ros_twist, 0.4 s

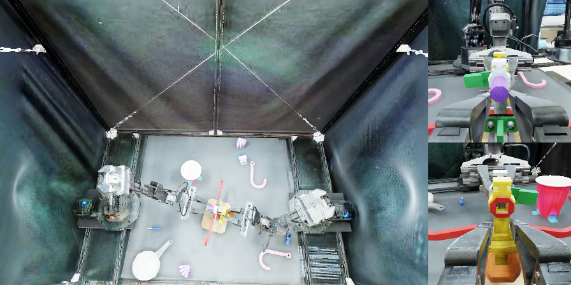R -30 -47 118, 25 97 -1, 97 -25 -2, 18. L -12 23 134, -23 -97 -1, -97 23 0, 19. Camera -219 16 1240, 44 -1 -90, 1 -100 1

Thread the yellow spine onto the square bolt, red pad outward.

right_twist: {linear: {x: -0.006, y: -0.010, z: -0.001}, angular: {x: -0.11, y: 0.05, z: 0.04}}
right_gripper: {position: 0.000}
left_twist: {linear: {x: 0.000, y: 0.001, z: 0.000}, angular: {x: 0.00, y: 0.00, z: 0.00}}
left_gripper: {position: 0.006}
